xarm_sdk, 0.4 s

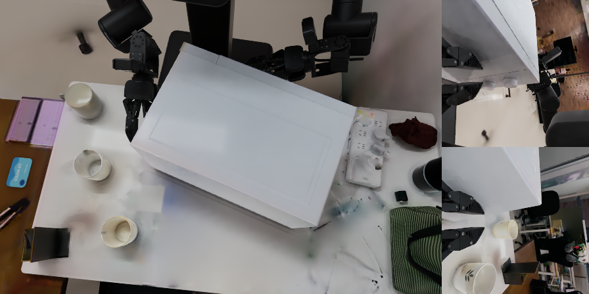R 369 -88 146, 93 11 -36, 7 -99 -12, 24. L 125 160 174, 20 -93 -31, -98 -16 -13, 24. Camera 561 173 915, -27 -5 -96, -20 98 0
right.set_servo_cartesian([369.1, -88.3, 146.0, -161.7, -67.9, -12.8])
right.set_gripper_position(193)
left.set_servo_cartesian([124.9, 159.9, 174.5, -157.0, -70.0, -102.4])
left.set_gripper_position(192)

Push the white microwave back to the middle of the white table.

right.set_servo_cartesian([367.9, -68.5, 154.3, -156.6, -67.8, -16.0])
right.set_gripper_position(218)
left.set_servo_cartesian([145.1, 160.0, 191.5, -151.0, -70.8, -106.1])
left.set_gripper_position(216)
